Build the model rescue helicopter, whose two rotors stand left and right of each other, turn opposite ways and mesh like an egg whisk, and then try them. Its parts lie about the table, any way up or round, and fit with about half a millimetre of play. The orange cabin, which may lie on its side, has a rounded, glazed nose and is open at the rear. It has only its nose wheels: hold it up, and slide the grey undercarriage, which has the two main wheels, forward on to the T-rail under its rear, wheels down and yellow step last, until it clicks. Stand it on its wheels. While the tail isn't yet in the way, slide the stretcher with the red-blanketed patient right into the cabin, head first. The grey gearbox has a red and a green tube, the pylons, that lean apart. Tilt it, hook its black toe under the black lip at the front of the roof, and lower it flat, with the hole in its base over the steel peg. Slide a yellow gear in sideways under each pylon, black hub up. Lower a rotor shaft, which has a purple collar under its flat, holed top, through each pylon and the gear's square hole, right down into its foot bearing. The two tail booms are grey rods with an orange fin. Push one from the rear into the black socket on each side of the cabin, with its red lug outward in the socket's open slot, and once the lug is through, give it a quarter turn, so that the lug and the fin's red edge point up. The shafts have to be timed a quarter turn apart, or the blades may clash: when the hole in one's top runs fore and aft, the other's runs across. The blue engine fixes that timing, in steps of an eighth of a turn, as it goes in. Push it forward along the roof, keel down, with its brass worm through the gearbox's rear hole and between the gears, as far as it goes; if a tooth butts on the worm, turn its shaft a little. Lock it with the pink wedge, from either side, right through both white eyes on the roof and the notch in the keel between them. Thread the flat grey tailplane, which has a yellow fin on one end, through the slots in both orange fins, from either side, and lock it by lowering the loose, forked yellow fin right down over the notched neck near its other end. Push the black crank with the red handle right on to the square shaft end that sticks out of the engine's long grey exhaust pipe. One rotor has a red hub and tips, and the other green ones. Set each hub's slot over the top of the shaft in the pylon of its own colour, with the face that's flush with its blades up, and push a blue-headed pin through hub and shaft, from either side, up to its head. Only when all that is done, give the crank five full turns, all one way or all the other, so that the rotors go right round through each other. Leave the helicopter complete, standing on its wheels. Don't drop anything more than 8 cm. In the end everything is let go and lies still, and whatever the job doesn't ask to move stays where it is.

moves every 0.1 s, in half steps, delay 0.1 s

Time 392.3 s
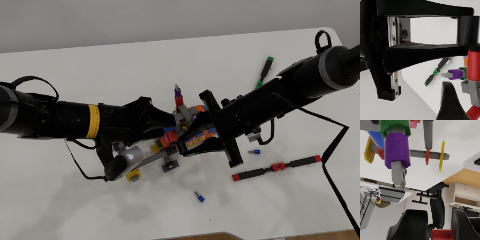C559 R500637316421558482532515406023 L497631318584549523450586499035

R506506517505502513490 L507504473502514500500
R506506517503502512490 L507504473502512498500
R507506515503502510490 L505502474502512498500
R505504511501502508490 L502504480502508498500
R501502506 L501504486
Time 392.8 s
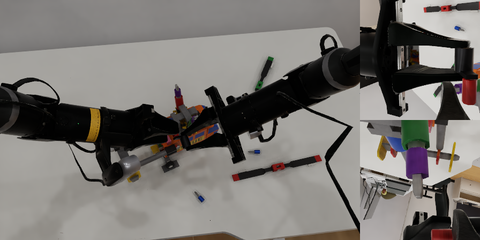C559 R501638319417554484530519407023 L498631314586548518451587505035

R502502504 L499506490
R500504502 L499506490
R502504502 L499506492
R502504502 L499506492
L499504494
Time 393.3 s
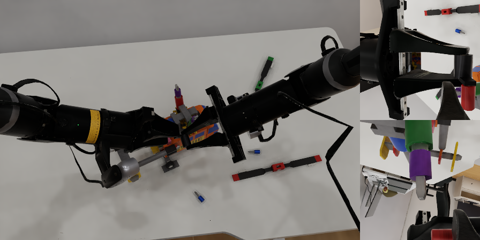C559 R502638319417553484530519407023 L498631314586548517451587506035

L498502496
hold
hold
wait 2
L515508506498500502500
L527516507
